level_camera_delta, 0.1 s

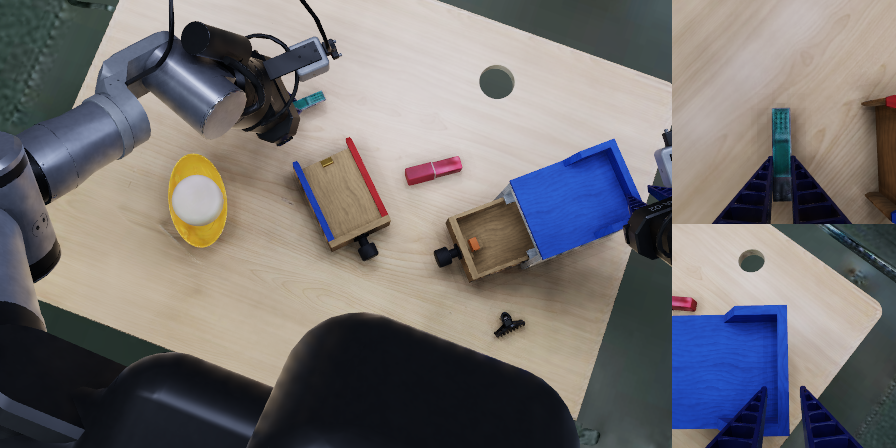R 367 1059 209, -21 81 55, 93 0 36, 27. L -57 1192 360, 42 89 19, 42 0 -91, 16. Camera 1226, 0 99 16, 100 0 0

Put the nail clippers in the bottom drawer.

R500500500500500500501 L505482491501503500485
